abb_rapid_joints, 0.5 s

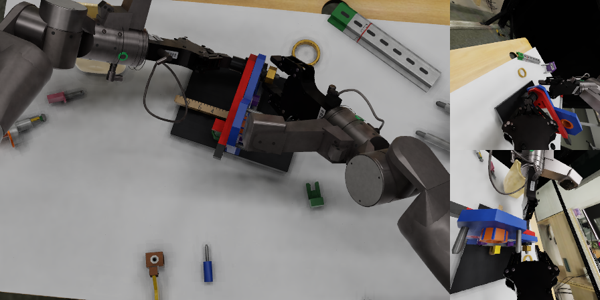R joints 17 35 -51 -87 -20 7 15, 479 -48 84, 62 57 -54, 73 -18 66, 36. L joints -46 25 67 -48 -67 34 -45, 495 29 79, 10 -86 -50, -53 -47 71, 0. Camera 149 -7 1087, 20 2 -98, 10 -99 0
T_ROB_R: MoveAbsJ [17.2,35.2,-51.1,-87.0,-19.9,6.8,14.5], vmax, fine, tool0;
T_ROB_R: g_MoveTo 35.8;
T_ROB_L: MoveAbsJ [-45.8,25.1,67.1,-48.4,-66.7,34.3,-44.7], vmax, fine, tool0;
T_ROB_L: g_MoveTo 0.0;

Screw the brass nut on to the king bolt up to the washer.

T_ROB_R: MoveAbsJ [13.1,33.5,-55.9,-82.0,-37.0,4.7,-7.9], vmax, fine, tool0;
T_ROB_R: g_MoveTo 36.3;
